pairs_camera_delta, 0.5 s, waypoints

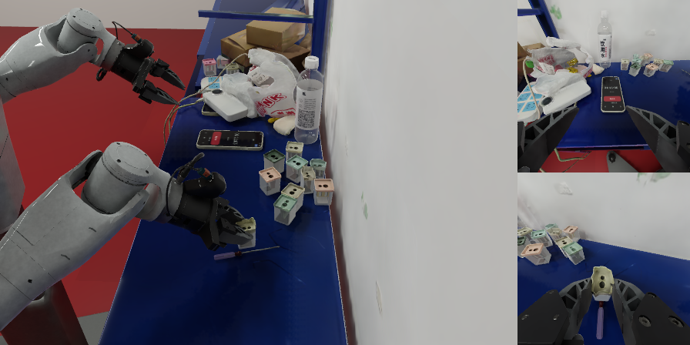R -26 108 814, 76 37 53, 24 61 -76, 26. L -202 -193 1112, 82 47 34, -4 64 -77, 79. Camera 645, 0 -79 -61

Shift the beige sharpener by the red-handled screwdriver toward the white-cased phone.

R: position x=-19 y=-6 z=+30 rotation rx=-0.9 ry=-21.1 rz=-16.5 grip=-11
